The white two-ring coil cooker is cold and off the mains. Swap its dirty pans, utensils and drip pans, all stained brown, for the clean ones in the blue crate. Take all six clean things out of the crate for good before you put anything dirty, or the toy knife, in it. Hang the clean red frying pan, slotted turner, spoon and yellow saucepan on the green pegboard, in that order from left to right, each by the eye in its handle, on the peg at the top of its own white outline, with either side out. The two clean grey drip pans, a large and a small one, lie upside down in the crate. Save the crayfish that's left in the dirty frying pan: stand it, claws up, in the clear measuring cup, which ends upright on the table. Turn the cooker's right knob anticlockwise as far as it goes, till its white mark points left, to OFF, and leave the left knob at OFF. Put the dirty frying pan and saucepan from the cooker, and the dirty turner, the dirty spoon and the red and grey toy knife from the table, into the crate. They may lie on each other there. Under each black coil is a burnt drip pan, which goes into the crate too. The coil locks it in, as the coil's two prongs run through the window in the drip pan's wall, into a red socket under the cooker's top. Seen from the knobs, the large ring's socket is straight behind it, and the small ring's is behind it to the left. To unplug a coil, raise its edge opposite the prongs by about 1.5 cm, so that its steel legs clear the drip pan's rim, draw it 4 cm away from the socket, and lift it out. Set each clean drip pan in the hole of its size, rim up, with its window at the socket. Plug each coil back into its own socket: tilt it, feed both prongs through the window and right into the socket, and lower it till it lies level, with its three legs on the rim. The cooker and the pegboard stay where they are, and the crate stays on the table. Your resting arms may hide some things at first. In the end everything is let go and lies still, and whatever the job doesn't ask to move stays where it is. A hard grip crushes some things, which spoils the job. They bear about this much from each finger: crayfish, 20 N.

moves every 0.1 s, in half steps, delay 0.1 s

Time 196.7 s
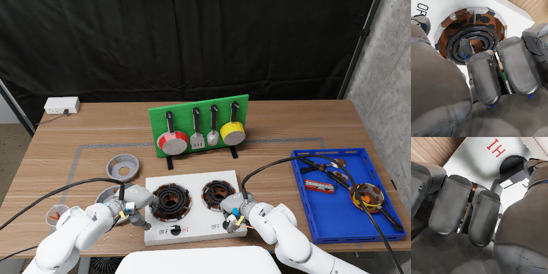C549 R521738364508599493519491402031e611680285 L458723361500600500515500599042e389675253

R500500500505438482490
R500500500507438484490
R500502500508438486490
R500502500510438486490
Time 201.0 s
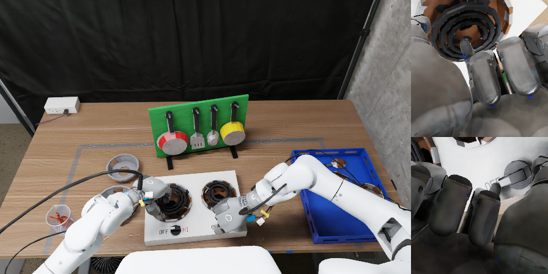C549 R520738364496586550597492522045e612661315 L468731373500600500515500599043e394683268

L505518504
L501510502
L500504500
hold
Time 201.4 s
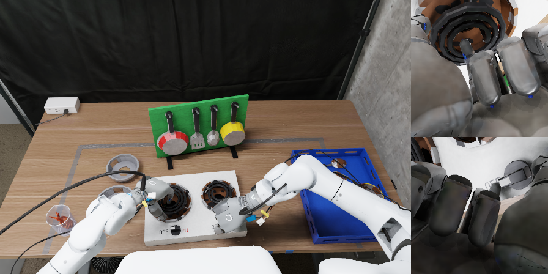C549 R520738364496586550597492522045e612661315 L468733374500600500515500599043e395684268

hold
L501506502
L501510502502502499500
L500516500
L496522498
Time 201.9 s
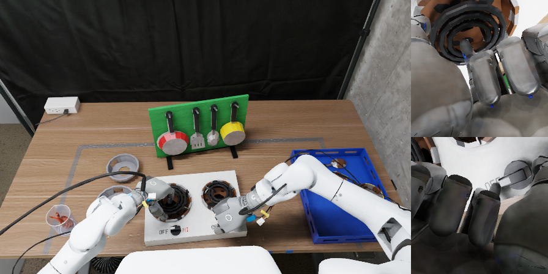C549 R520738364496586550597492522045e612661315 L468734374500600501516499599043e395685268

L499520498
L502516499
L502510499498500501460
L500504500498500501460
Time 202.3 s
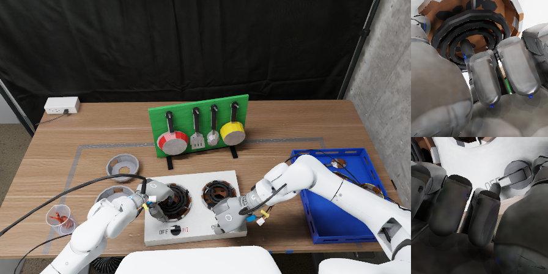C549 R520738364496586550597492522045e612661315 L468737374500600500516500599027e396685268

L500502500500500500476
L500502500500500500476
L502502499500500500476
hold
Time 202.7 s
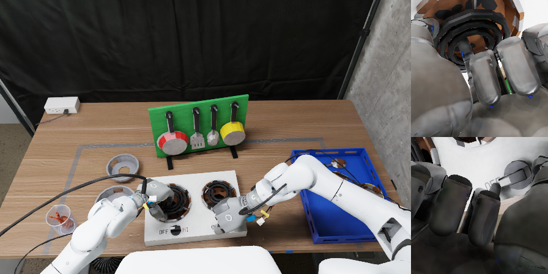C549 R520738364496586550597492522045e612661315 L468737374500600500516500599027e396685269

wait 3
L500496500496500500490
L499490503490500499490
L500486504487500499490
L499486506490500499490
L500486507490500499490
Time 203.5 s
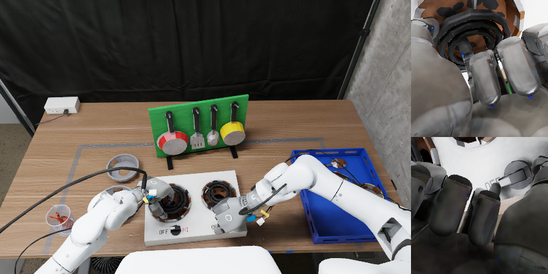C549 R520738364496586550597492522045e612661315 L469735374501600493516507598027e396685272

L498486508490500499490
L498490501
L500494493
L501496490
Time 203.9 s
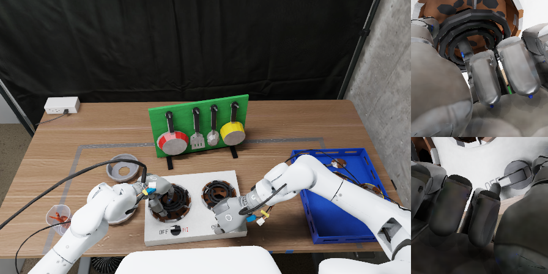C549 R520738364496586550597492522045e612661315 L469734374501599488516512598027e396685275

L501496490
L500496488
L501494490
L501494490
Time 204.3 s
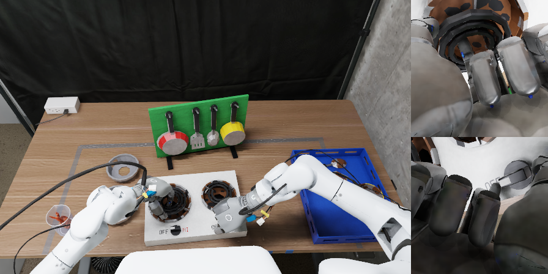C549 R520738364496586550597492522045e612661315 L469734372501599488516512598027e396685273

L500494488
L499494491
L499494491
L499492491
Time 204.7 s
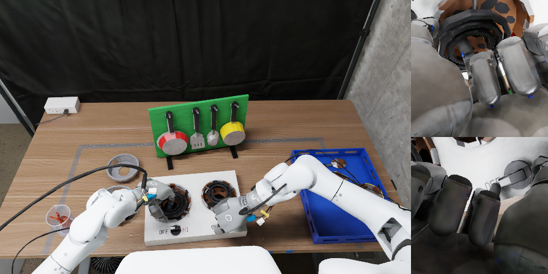C549 R520738364496586550597492522045e612661315 L469734369501599487516512598027e396685271

L499492494
L499494494
L497494492
L499494491
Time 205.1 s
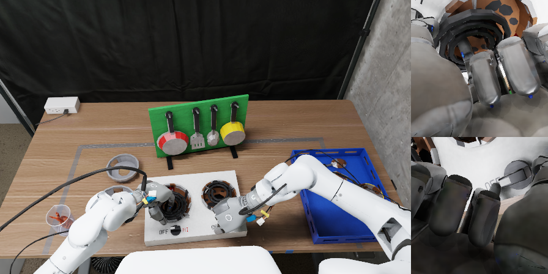C549 R520738364496586550597492522046e612661315 L470733367501599487516512598027e395685269

L497492492
L499492491
L499492494
L499494498
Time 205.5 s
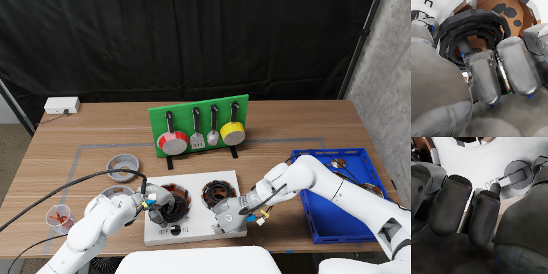C549 R520738364496586550597492522046e612661315 L470733365501599487516512598027e395684268

L498494504
L496494505
L498494504
L499494506
L499496503
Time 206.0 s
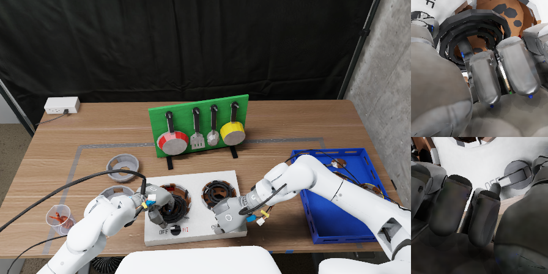C549 R520738364496586550597492522046e612661315 L470733365501599488516512598027e395684267

L499498503
hold
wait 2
R499488498 L500488500
R501478497 L499478498
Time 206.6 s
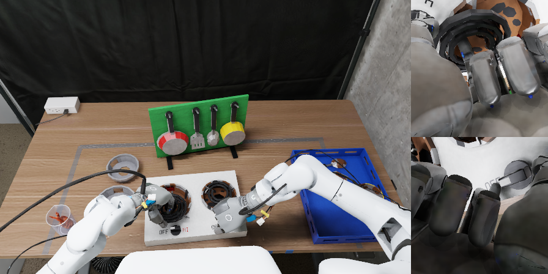C549 R520737363496587550597492522046e612661315 L469732365501599488516512598027e395684268

R490466506498508501500 L500456500
R477460517494516501500 L500440500
R454470536487526506477e473500540 L486436518501502502490
R439484553482536509477e462506548 L471442532500502504490
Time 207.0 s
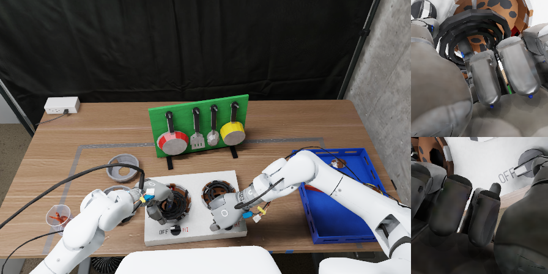C549 R514730365498590544599496511033e609661319 L469722364501599486517513598027e393682271

R431498560478542507492 L443458559501500509490
R427502557476542508500 L426472575501502509490e466454559
R425502557476542508500 L412480589500500507490e463446558
R424500555476544508500 L405482593500498507490
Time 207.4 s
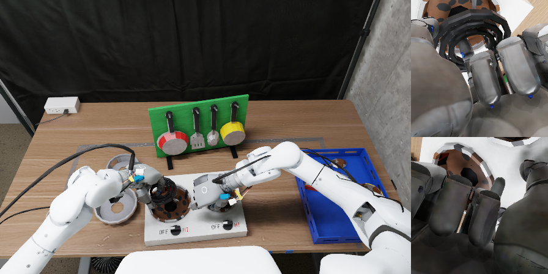C549 R499729376504596528598502480023e600665327 L457716377496599486519515597027e389676281

R421498554475544509500 L408484591
R421498552476542510500 L412486589
R425496550478540509500 L411486587499498498490
R429492545476540508500 L409486588501496497490e495464555
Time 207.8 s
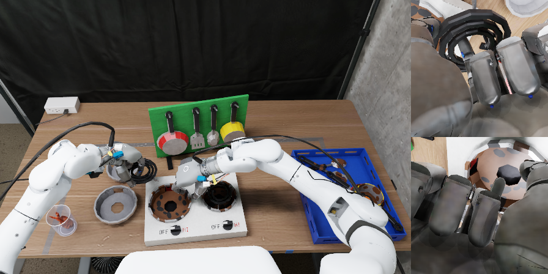C549 R483728387503600509587502451023e589670332 L440713394495599485518515597027e387670291

R447492533483530506500 L412484586504496495490e497466552
R463490523489518505500 L417486578503496493490
R483494511495508503500 L440490559501496494490
R494496506 L460492542501496494490
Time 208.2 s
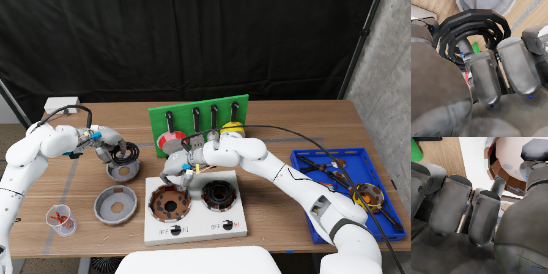C549 R475727392500600500579500438023e582672334 L424711409499599487516512598027e387665300

L484498520
L494502506
hold
hold
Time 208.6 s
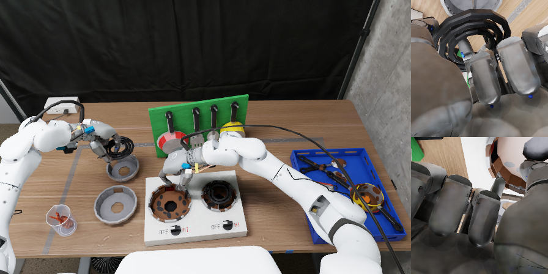C549 R475727392500600500578500438023e580673334 L422710411501599488516512598027e387664302

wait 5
R488504500
R478508502
R452516502500502500500
R435522505
R427528501
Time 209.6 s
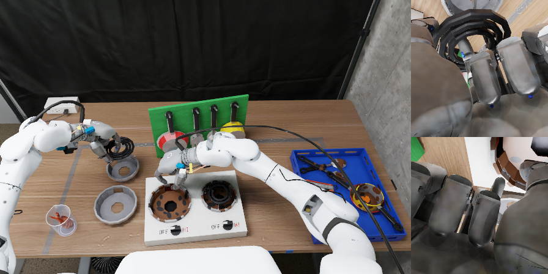C549 R467729394500600501578501437023e575674336 L422710411501599488516512598027e387664302

R432532505499502498500
R453538504
R468540499
R490536499
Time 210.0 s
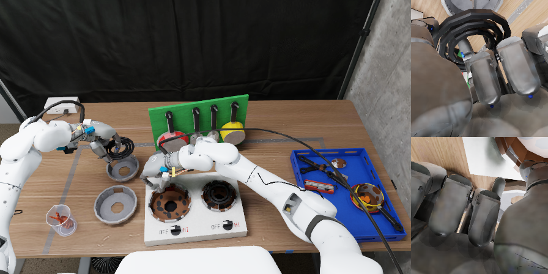C549 R456736395500600501577500436023e565675337 L422710411501599488516512598027e387664302

R498526497
R501514497
R500508496
R498504497
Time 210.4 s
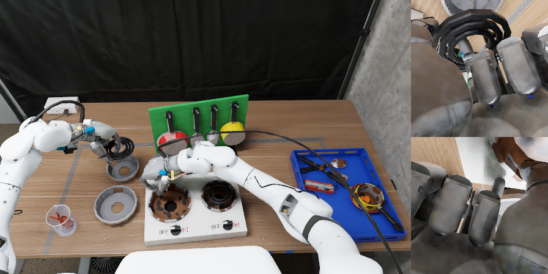C549 R456739395500600500577500436023e564675337 L422710411501599488516512598027e387664302

R498502497
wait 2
R500504500
R500506500
R500508500
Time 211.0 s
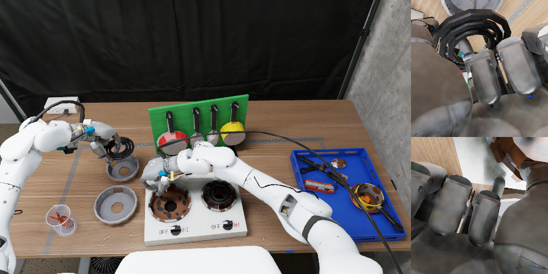C549 R456740395500600500577500436023e563675337 L422710411501599488516512598027e387664302

R500508500
R500508500
R500508500
R500500500
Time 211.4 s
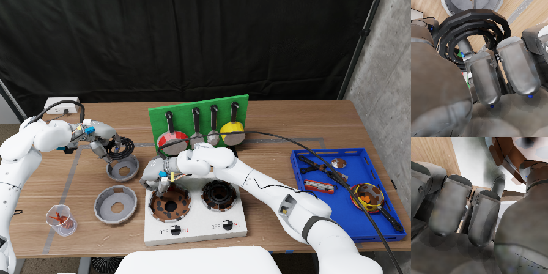C549 R456741395500600500577500436023e563675337 L422710411501599488516512598027e387664302

hold
hold
hold
R500500500500500500476
R500500500500500500476
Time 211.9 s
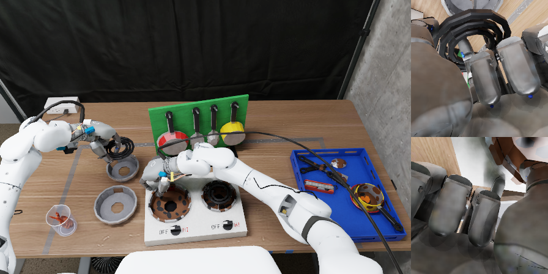C549 R456741395500600500577500436004e563675337 L422710411501599488516512598027e387664302

hold
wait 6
R500488500
R500476500
R502450503
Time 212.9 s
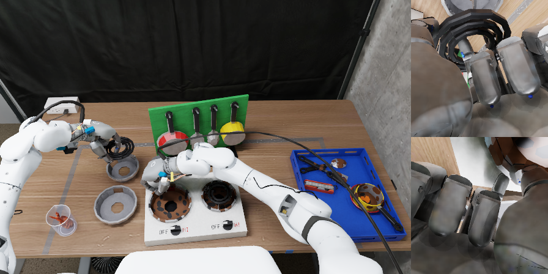C549 R456740394501600500577499436004e564675337 L422710411501599488516512598027e387664302

R505428504
R529418508499508506498
R555418508496512509498
R591430506494518509498
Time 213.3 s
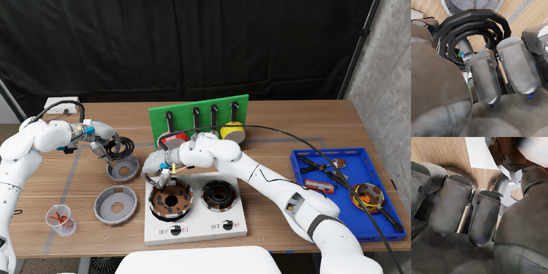C549 R461726394498600497575500433004e572674336 L422710411501599488516512598027e387664302

R609436505490522511498
R621440504490524511498
R625444504492524510498
R627452503494524509498
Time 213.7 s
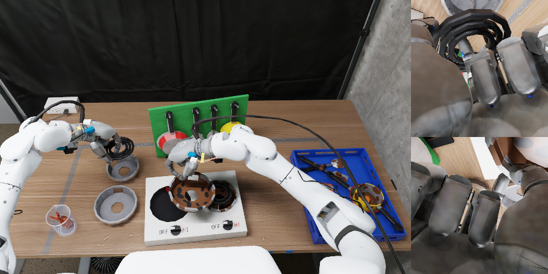C549 R484713394489599490563499423004e590673327 L422710411501599488516512598027e387664302

R630460504494524506498
R633474501495526503498
R636480502497526502498
R637492499497524502498
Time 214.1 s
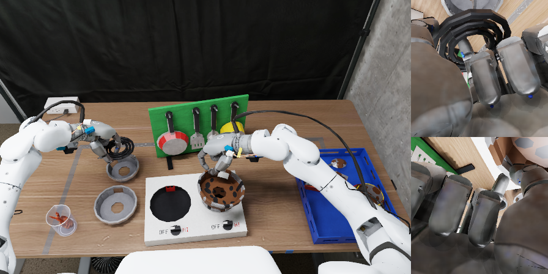C549 R510707394483598488549498413004e608668314 L422710411501599488516512598027e387664302

R638498501498526501498
R639504500498524497498
R638506498497524495498
R638508498499522494498
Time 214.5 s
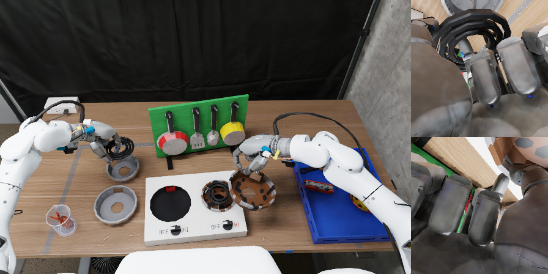C549 R536706394480598490534497406004e620656299 L422710411501599488516512598027e387664302

R640512497500522493498
R642520496501520490498e520466433
R639526493500518488498e506520435
R632532493500520493498
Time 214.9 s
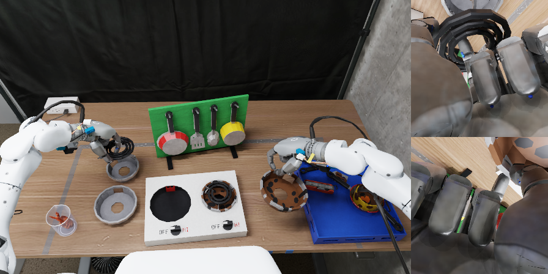C549 R563709394485599493521496402004e626648287 L422710411501599488516512598027e387664302

R633534497502518492498
R627546496502516492498e492548460
R624554498504516491498e490552469
R616556500505514492498
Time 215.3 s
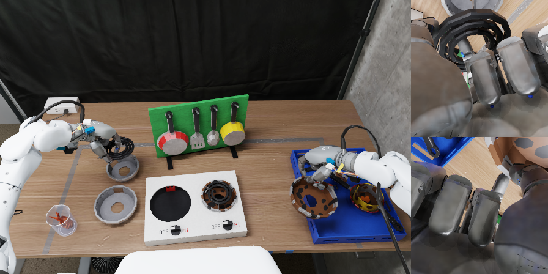C549 R589718393492600496510497401004e625654279 L422710411501599488516512598027e387664302

R617554502505512490498
R606560500504510491498
R592564499503508493498
R558566499501504494498e490526511
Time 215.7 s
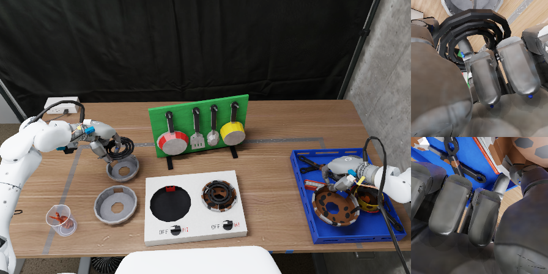C549 R610730393499600501504501400004e624659278 L422710411501599488516512598027e387664302

R531566500e489530512
R505552504
R500544504
R498528504
